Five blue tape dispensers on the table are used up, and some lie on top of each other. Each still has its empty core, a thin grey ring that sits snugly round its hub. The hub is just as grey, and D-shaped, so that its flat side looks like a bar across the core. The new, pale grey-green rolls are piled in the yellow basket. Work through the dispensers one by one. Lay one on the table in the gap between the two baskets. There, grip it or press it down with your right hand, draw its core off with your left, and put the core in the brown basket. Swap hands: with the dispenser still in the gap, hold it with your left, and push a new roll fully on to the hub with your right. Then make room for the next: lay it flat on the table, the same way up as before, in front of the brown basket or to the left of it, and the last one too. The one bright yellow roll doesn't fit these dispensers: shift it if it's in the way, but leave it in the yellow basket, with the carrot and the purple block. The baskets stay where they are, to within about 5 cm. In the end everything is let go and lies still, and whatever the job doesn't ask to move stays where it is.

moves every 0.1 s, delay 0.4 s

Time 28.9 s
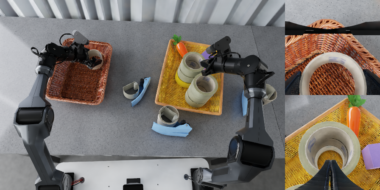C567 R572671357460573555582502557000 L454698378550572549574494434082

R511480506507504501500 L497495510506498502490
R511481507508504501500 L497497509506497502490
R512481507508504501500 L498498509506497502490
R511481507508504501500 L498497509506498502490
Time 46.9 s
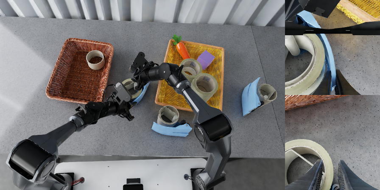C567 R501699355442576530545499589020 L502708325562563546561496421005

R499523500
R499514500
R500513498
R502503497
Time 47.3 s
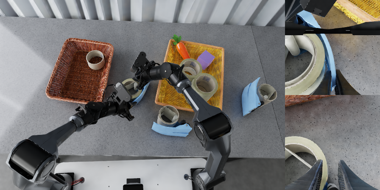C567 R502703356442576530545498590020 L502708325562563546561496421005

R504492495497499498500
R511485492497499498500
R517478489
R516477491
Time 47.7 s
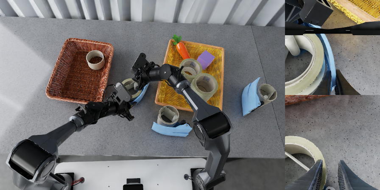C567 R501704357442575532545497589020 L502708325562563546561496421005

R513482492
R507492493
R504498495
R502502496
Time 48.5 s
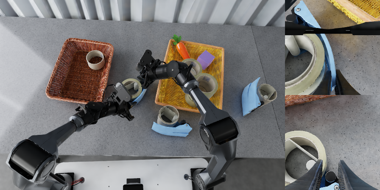C567 R507696354442576531545498589020 L502708325562563546561496421005

R501501498
hold
hold
hold
hold
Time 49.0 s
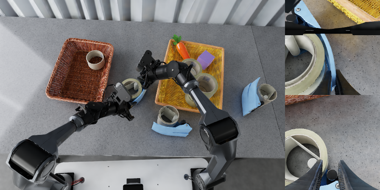C567 R507696354443576529544499590020 L502708325562563546561496421005

R504498490500503499500
R507495480499505499500
R510491472499507498500 L500490503502499499495
R511489470500509498500 L500479506503499499495
R510490468500509498500 L495467511504497497496
R510492468500509498500 L491456515506496495495
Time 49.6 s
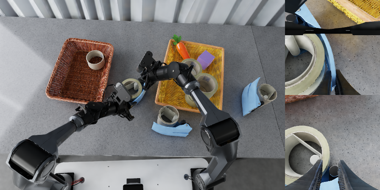C567 R510696350444578530547500588020 L502708325562563546561496421005

R509494470500509498500 L488451518507495494495
R509495472500509498500 L484451518506495494495
R509495473500509499500 L480453516505495494495
R509496475500509499500 L477455515505494494496
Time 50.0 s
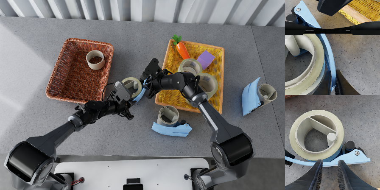C567 R515691338449579534555500583020 L501703327562562548563497422005

R509497475500508498500 L472459515505493495495
R509498476501508498500 L468461515505492496496
R509500476500507498500 L466463515504491496495
R508501477500507498500 L462467514504490497495
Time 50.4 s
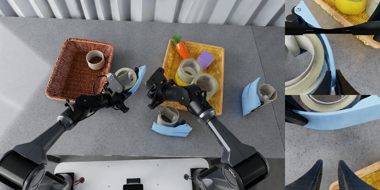C567 R519688327454580538564500577020 L495690331563556553566497425005

R508501478500507497500 L459471513504489497496
R508502480500506497500 L458474513504489497495
R508502481500506497500 L456478512503489498495
R508502482500505497500 L454483512502488498496
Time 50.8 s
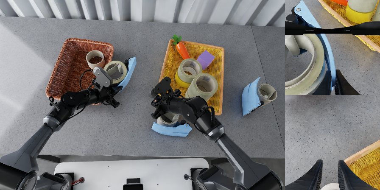C567 R523684316457580542570501571020 L484682333562554558570496429005

R507502484500505497500 L454486511502488499496
R507503485501504496500 L454488511502488498496
R507503486501504496500 L454490511501488498496
R507503487501504496500 L453492511501488498496
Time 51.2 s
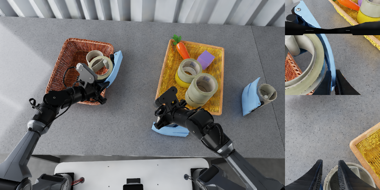C567 R526682308460580544575501566020 L473676333558552562574497433005

R507503489501504496500 L453493511502488499495
R506503491502503495500 L453493512502488499496
R505503493502503495500 L453494512503488499496
R504504497502502495500 L453495512503488498496
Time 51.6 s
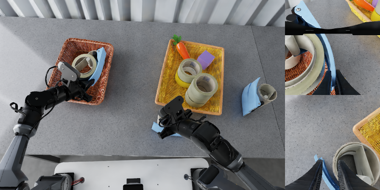C567 R530680298462580546579502561020 L457674334552552568581496441005

R502504501502501495500 L453495513503488498496
R500505506502500494500 L453496513503488498496
R498506509502500494500 L454497514503489497496
R497506511503499494500 L453498516503489497496
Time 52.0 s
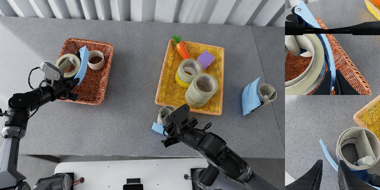C567 R533679292463580547582503557020 L442674335544553572586497449005

R496506512503499494500 L453498517503489497496
R496506513503499494500 L454499517504489497496
R496507513503499494500 L454500517504489496496
R496506511502499495500 L454502517504490496496
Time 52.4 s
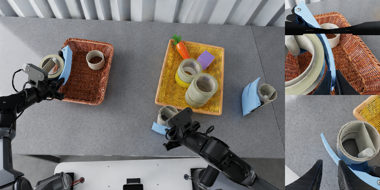C567 R534678290464580547582504556020 L428675335537553576591497458005

R496504508501499497500 L455503517504490496496
R497502505 L458508518504492497496
R498500502 L461512518504494497496
L469519517502497498496
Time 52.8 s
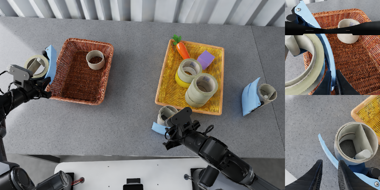C567 R534679292467581549582500557020 L413678337530553579594497466005

L476524515501500498496
L485529512499504499496
L491530510498506499496
L496517508500505499496
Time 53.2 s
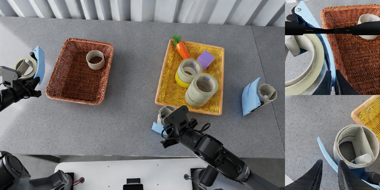C567 R533680293467581549582498557020 L400686340526554580596497471005

L499514505501504499496
L501512504501503499496
L501510504501503499496
L501509503
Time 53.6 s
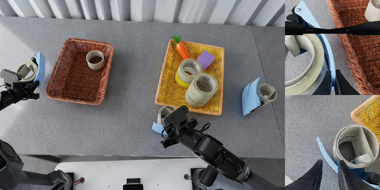C567 R533680293467581549582498557020 L397697341530558576594496467005

L501508501500501499496
L501506500
L501505500500500499496
L501503500
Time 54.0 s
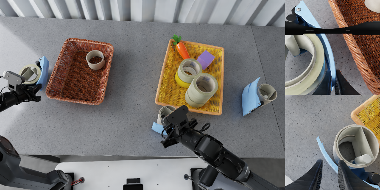C567 R533680293467581549582498557020 L396703341532560573592496462005

hold
L501499502501498497496
L501498502501498497496
L501497503501498497496
